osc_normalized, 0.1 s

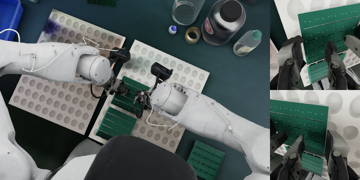R 331 57 51, 0 36 -93, -2 -93 -36, 35. L 330 142 52, -1 -37 -93, -2 -93 37, 36. Camera 181 18 1255, 14 6 -99, 41 -91 0

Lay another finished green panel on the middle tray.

[-0.004, -0.021, 0.007, 0.000, 0.000, 0.000, 0.42, -0.002, 0.020, 0.005, 0.000, 0.000, 0.000, 0.42]
